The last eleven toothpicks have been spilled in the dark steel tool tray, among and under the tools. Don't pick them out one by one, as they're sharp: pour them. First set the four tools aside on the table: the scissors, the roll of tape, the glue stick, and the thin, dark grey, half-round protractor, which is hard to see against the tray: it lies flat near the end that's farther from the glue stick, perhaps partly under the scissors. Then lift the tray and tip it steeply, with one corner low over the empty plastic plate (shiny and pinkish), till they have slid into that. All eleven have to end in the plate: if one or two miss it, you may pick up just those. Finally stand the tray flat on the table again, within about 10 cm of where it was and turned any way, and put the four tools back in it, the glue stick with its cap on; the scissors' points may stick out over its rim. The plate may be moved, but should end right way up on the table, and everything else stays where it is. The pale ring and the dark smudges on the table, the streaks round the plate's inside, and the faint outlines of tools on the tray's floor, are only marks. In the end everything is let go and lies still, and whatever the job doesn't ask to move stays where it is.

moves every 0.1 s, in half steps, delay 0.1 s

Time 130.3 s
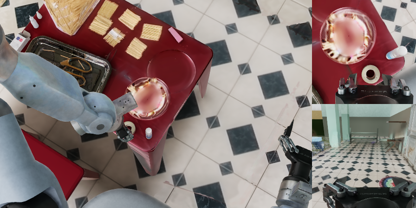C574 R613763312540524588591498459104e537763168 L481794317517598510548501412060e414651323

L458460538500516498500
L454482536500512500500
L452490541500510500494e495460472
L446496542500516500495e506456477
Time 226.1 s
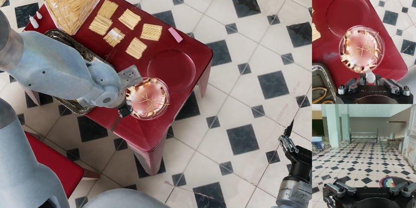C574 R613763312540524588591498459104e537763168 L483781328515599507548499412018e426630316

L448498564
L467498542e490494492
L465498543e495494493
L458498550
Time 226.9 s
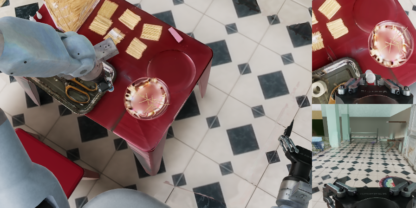C574 R613763312540524588591498459104e537763168 L467781346515599507547499412018e419630314

L446502564
L465500545
L465504543
L461508543
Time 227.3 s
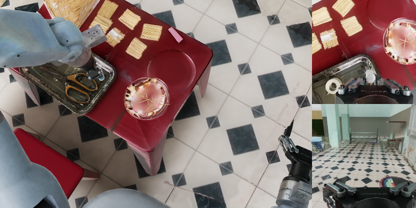C574 R613763312540524588591498459104e537763168 L460781355515599508548500412018e418631314

L452510553
L468506538
L481518520
L491530508
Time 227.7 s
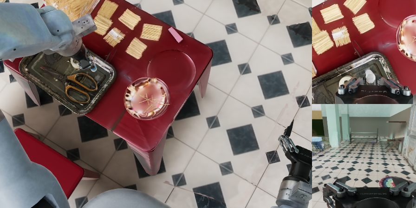C574 R613763312540524588591498459104e537763168 L454783363515599508548500412018e417633315

L494532503
L499524504
L499520504
L499518504
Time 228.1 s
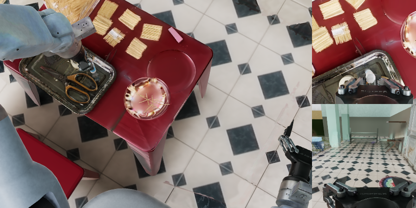C574 R613763312540524588591498459104e537763168 L452788363515599508548500412018e417637318

L499516504
L499514504
L499514504
L499512504
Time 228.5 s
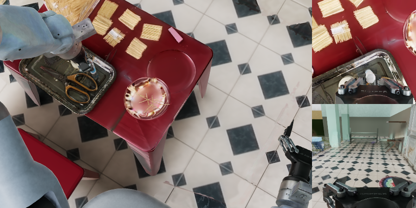C574 R613763312540524588591498459104e537763168 L452791364515599508548499412018e418639319

L500506502
hold
hold
hold
L502500502500500500523
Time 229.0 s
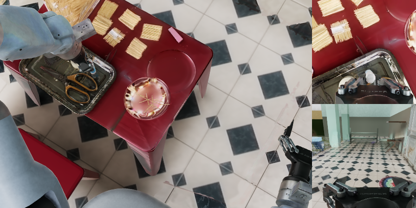C574 R613763312540524588591498459104e537763168 L452792364515599508548500412018e418640320

L500500500500500500523
L500500500500500500518
L500500500500500500506
hold
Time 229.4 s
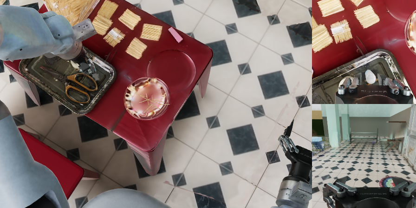C574 R613763312540524588591498459104e537763168 L452792364515599508548500412039e418640320

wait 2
L493464497
L488426492
L480410487
L475412482
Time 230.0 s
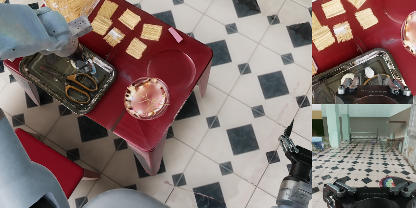C574 R613763312540524588591498459104e537763168 L450784363515599508548499412040e416634315

L456424471
L448428466
L466460478
L489484494
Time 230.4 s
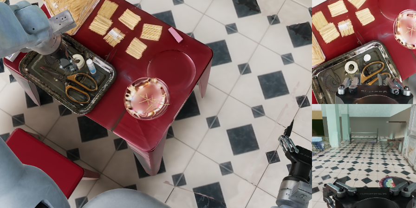C574 R613763312540524588591498459104e537763168 L442769358515599508548500412040e412623304

hold
hold
hold
hold
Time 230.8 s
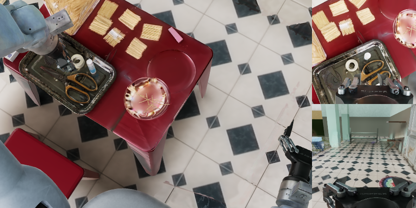C574 R613763312540524588591498459104e537763168 L442769358515599508548500412040e411622303

hold
hold
hold
hold
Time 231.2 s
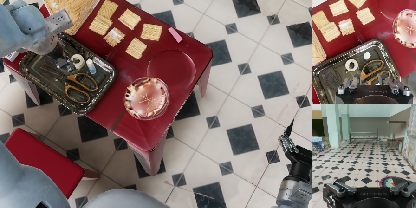C574 R613763312540524588591498459104e537763168 L442769358515599508548500412040e412622302

hold
hold
hold
hold
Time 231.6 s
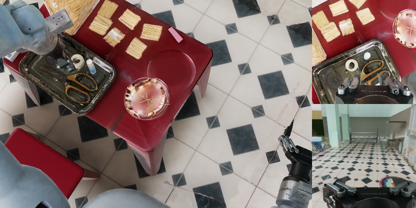C574 R613763312540524588591498459104e537763168 L442769358515599508548500412040e412622302

done
